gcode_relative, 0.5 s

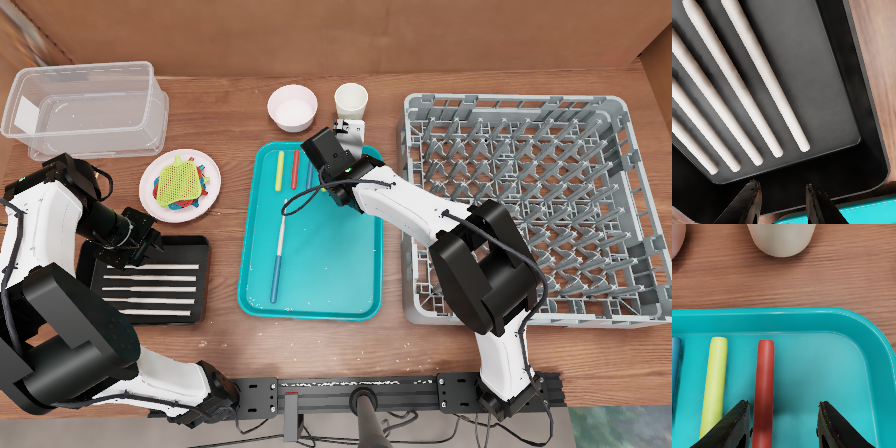R 466 3 72, 64 -8 -77, -11 -99 2, 30. L 264 385 102, -8 -15 -99, 90 -43 -1, 23. Camera 70 35 793, 33 0 -94, -2 -100 -1

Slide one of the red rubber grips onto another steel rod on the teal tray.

T1 G91 G1 X11.9 Y4.5 Z-19.5 A0.0 B0.0 C0.0 S31.1
T2 G91 G1 X-3.5 Y24.4 Z-31.2 A0.1 B-0.1 C13.4 S23.2
